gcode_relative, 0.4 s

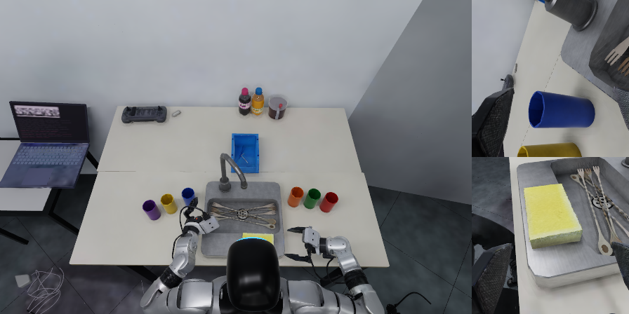R 191 -146 106, 19 90 -39, 98 -21 -1, 83. L 319 168 111, 93 -18 -33, -38 -38 -84, 82. Camera -86 32 1086, 54 1 -84, 0 -100 -1

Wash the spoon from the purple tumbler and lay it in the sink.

T1 G91 G1 X-0.6 Y-0.1 Z-0.4 A0.0 B0.3 C0.1 S83.4
T2 G91 G1 X-0.2 Y0.7 Z-1.1 A0.1 B0.0 C0.2 S83.4
